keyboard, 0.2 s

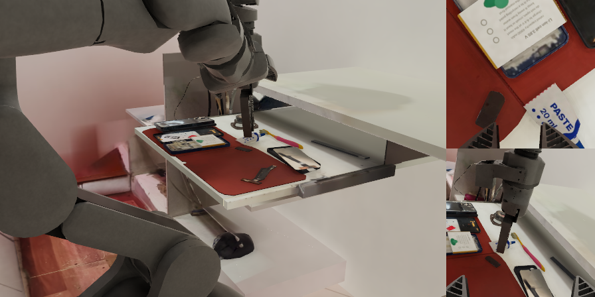R 42 165 845, 19 40 89, 95 -32 -6, 93. L 66 339 1138, 8 100 2, 17 -3 99, 37. Camera 389, 0 33 95, 100 0 0

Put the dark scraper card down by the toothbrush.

R> z2 L> a3 s9 e8 j2 x3
